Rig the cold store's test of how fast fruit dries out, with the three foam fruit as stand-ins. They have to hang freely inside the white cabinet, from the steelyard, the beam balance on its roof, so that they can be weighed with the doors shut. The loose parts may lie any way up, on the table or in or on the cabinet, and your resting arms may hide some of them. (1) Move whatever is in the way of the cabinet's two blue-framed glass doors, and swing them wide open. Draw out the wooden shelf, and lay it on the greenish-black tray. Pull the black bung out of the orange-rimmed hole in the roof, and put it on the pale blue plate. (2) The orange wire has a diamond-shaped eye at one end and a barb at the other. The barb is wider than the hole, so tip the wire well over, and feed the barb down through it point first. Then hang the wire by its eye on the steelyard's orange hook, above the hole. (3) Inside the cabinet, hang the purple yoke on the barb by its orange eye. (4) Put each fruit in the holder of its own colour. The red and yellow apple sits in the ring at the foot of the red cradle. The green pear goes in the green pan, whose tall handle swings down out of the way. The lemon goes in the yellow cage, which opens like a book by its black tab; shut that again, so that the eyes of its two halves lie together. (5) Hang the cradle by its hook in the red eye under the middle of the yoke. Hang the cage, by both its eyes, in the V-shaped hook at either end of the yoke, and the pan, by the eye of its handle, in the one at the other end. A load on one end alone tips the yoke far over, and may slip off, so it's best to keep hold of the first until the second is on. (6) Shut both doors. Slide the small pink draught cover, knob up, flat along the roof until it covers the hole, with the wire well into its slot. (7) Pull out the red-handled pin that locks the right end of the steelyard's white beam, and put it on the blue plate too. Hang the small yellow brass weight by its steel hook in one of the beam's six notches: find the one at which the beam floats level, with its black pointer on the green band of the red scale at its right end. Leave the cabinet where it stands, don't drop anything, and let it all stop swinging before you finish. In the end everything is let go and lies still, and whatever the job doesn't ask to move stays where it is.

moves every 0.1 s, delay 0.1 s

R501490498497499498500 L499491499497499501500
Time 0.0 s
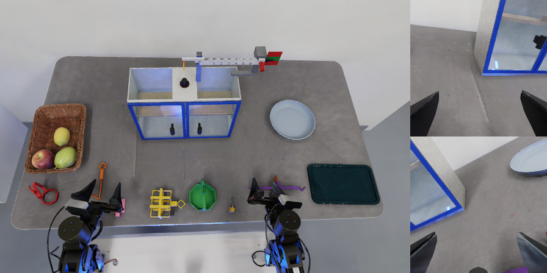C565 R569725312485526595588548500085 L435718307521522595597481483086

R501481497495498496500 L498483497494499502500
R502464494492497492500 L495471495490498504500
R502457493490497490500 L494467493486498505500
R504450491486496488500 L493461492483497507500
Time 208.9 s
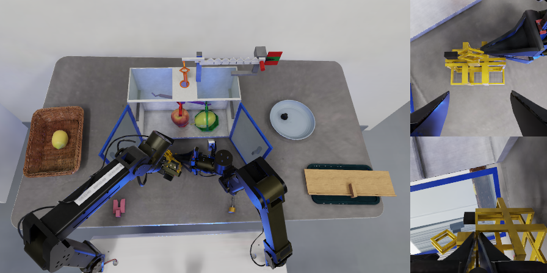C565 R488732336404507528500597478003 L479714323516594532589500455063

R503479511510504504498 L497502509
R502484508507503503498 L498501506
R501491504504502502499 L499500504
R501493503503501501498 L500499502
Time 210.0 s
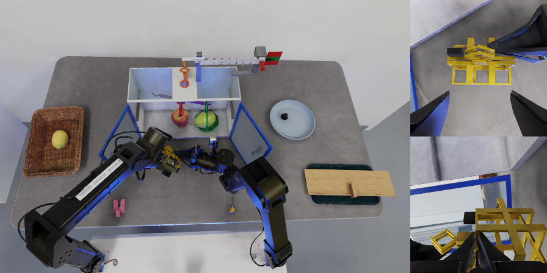C565 R488728339405502531497599485003 L478715326516593532589500454063

R501496502
R501496503
R501496502
R501497502
R500497502
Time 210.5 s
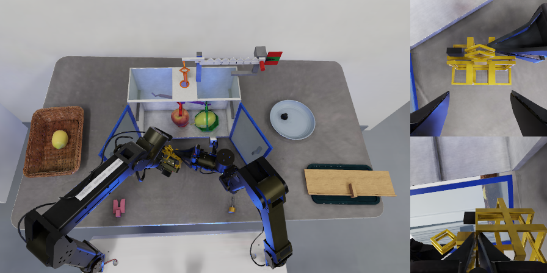C565 R488727339405501531496599485003 L478715326516593532589500454063

R500497502
R500497502
R501498502
R501498502
R500498502
R500498501
R500498501
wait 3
L502508503499501500500
L504517506498501499500
L505520507
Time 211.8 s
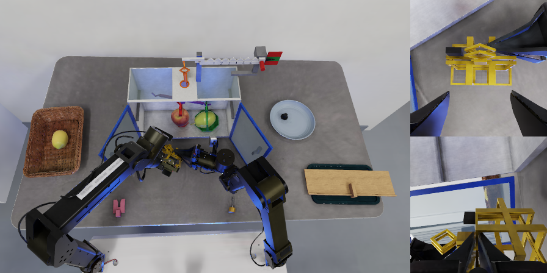C565 R488727339405500532495599486003 L479716327516593532589500454063

L504518505498501499500
L504514504
L502509501
L502508500499501499500
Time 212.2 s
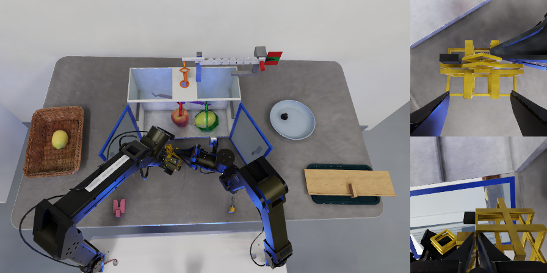C565 R488727339405500532495599486003 L480722330517594530588499453063

L502508501
L502509501498501499500
L502509501
L502510501
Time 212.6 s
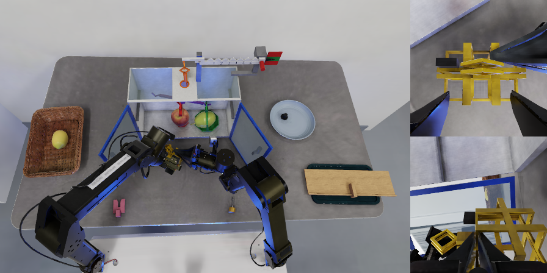C565 R488727339405500532495599486003 L480725331519594529588497453063

L502509500
L501506499
L501503498
L500502498
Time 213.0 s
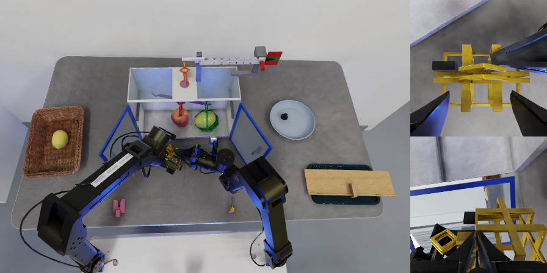C565 R488727339405500532495599486003 L481727332519594529588497453063

L500502498
L500503498
L500503498
L500502498
L500502498
L500502498
L500502498
L500502498
L500502498
L500502498
L499502498
hold
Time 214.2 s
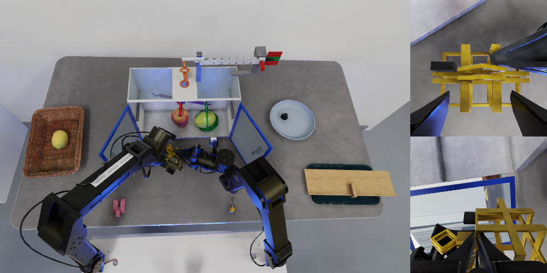C565 R488727339405500532495599486003 L481727331519594529588497453063

hold
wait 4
L501499500499500500494
L501499500499500500494
L500500500500500500488
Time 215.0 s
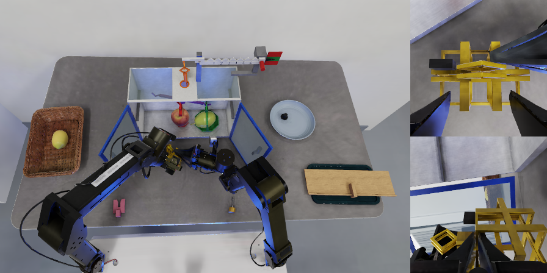C565 R488727339405500532495599486003 L481727331519594528588496452060

L500500501500500500488
L500500501500500500488
L500499501500500500488
L500499501500500500488
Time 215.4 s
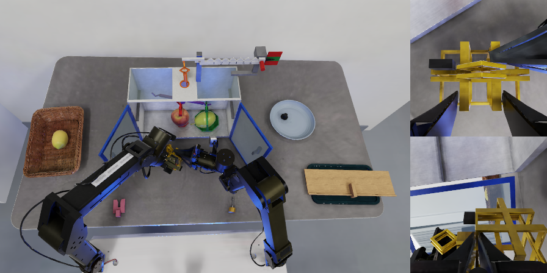C565 R488727339405500532495599486003 L481727331519594528588496452043

L501500500500500500488
L501499500500500500488
L501499500500500500494
L501499500500500500494
